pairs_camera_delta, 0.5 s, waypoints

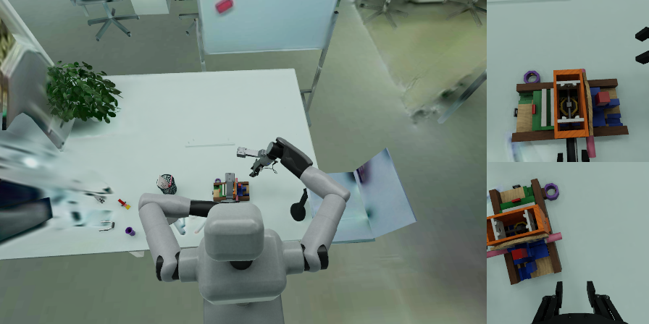R 47 49 1408, -37 40 84, 22 -84 50, 33. L -62 205 1375, -1 3 100, 100 -1 1, 26. Camera 1345, 0 -52 -86

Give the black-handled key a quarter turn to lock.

R: position x=+0 y=+0 z=+0 rotation rx=+0.0 ry=+0.1 rz=+0.0 grip=+1 | L: position x=-2 y=+1 z=+0 rotation rx=+0.0 ry=+10.0 rz=-6.1 grip=+1
